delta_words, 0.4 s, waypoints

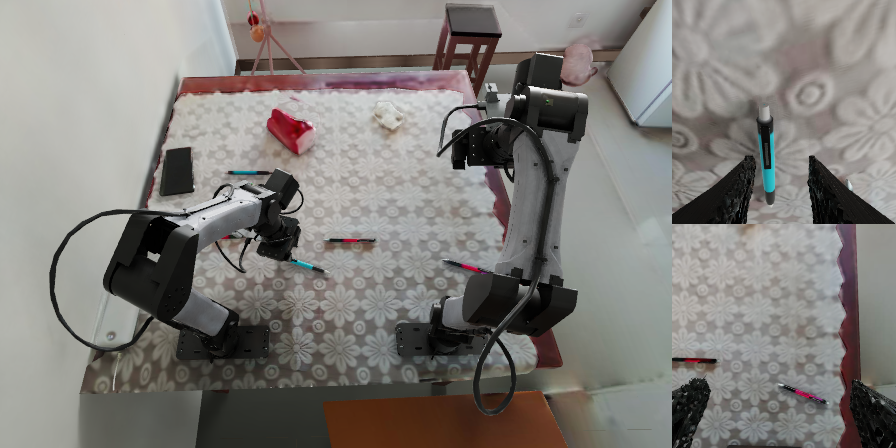R 269 572 467, -2 89 45, 100 2 1, 94. L -117 837 396, 19 98 1, 33 -8 94, 38. Camera 870, -1 87 49, 100 1 0

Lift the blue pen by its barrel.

L left 4 down 22 near 8 tipnear 5 tipleft 2 close 1
